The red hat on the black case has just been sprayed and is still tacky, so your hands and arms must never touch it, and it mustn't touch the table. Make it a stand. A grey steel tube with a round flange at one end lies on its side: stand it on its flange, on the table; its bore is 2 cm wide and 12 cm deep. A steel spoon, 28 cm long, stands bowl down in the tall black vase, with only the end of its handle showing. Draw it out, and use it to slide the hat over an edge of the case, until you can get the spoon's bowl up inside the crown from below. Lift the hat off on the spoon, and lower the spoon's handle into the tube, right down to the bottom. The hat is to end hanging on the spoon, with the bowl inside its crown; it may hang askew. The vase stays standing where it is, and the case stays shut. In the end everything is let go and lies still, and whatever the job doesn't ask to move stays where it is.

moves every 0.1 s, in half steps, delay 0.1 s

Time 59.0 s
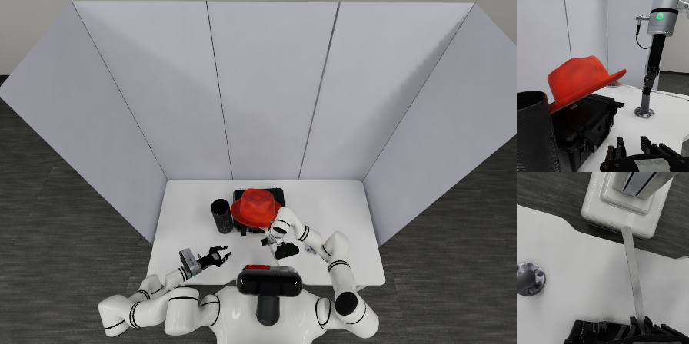C557 R510803352490599510405493471012e564742325 L464806343578531554557500418029e388737269

R489450540503500500490
R490454544507500502490e494456522
R491458546507500502490e496458518
R493470548516500505490
R491484546523500508490
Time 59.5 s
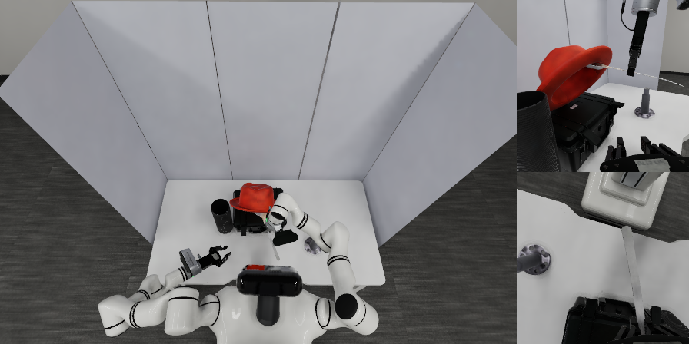C557 R507792363487598517405493470012e563735329 L464806343578531554557500418029e388737269

R497506544530500510490
R500518547537500513490
R502522543529500513490
R498522541523502511490
R498522541520502507490
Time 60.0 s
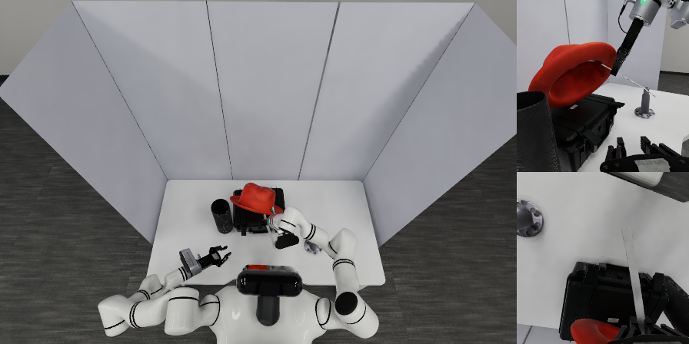C557 R507796375479588542406492468012e571742325 L464806343578531554557500417029e388737269

R495520541518500507490
R497516540518500507490
R499514540519500509490
R502500533519500509490
R506486528521500509490
